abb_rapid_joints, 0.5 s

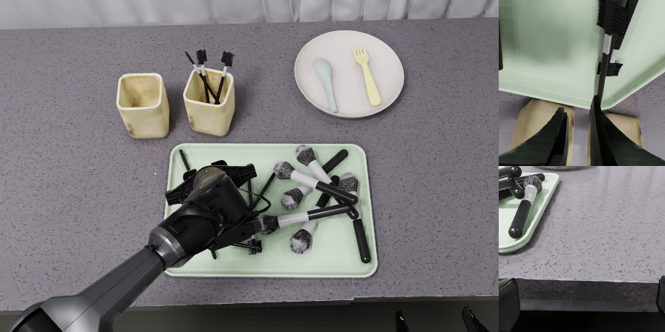R joints 4 0 2 2 22 2, 177 -280 35, 94 7 -33, 6 -100 -3, 100. L joints -42 107 -92 35 62 106, 403 84 80, 58 17 -79, -33 94 -4, 21. Camera 8 -2 857, 47 1 -88, 1 -100 -1
T_ROB_R: MoveAbsJ [4.3,0.0,1.8,1.7,21.7,1.8], vmax, fine, tool0;
T_ROB_R: g_MoveTo 99.8;
T_ROB_L: MoveAbsJ [-42.1,107.4,-92.0,35.2,62.1,106.2], vmax, fine, tool0;
T_ROB_L: g_MoveTo 20.6;

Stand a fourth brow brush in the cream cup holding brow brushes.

T_ROB_L: MoveAbsJ [-45.0,112.0,-90.5,43.5,67.2,113.5], vmax, fine, tool0;
T_ROB_L: g_MoveTo 22.0;
